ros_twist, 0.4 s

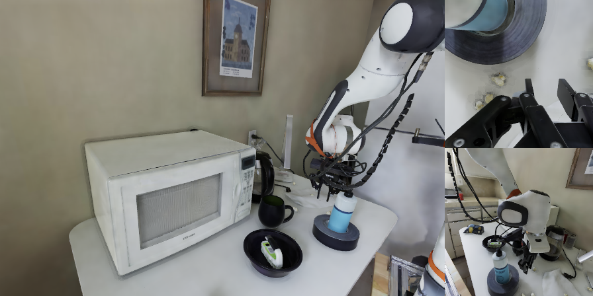R 330 -357 107, 1 2 -100, 100 7 1, 34. Camera 173 548 544, 59 -76 -28, -78 -62 4

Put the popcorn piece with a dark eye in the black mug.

twist: {linear: {x: -0.038, y: -0.086, z: -0.044}, angular: {x: 0.00, y: 0.00, z: -0.26}}
gripper: {position: 0.034}
